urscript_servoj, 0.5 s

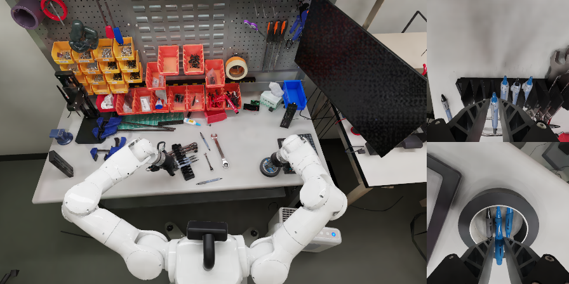R joints 51 -58 -83 -84 -75 -33 -34, 513 -295 50, 21 15 -97, -60 80 0, 11. L joints -48 -35 61 -99 105 -29 41, 458 193 61, 21 -41 -89, 89 46 0, 11. Camera -103 -26 1216, 53 3 -85, 6 -100 0
servoj([0.8940, -1.0044, -1.4558, -1.4671, -1.3056, -0.5777, -0.5961]) # right
rq_move(220) # right
servoj([-0.8449, -0.6025, 1.0561, -1.7315, 1.8282, -0.5045, 0.7101]) # left
rq_move(223) # left

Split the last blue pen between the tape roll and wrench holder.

servoj([0.8861, -0.9998, -1.4593, -1.4637, -1.3089, -0.5740, -0.5987]) # right
rq_move(255) # right
servoj([-0.8507, -0.5940, 1.0612, -1.7360, 1.8326, -0.5026, 0.7146]) # left
rq_move(255) # left
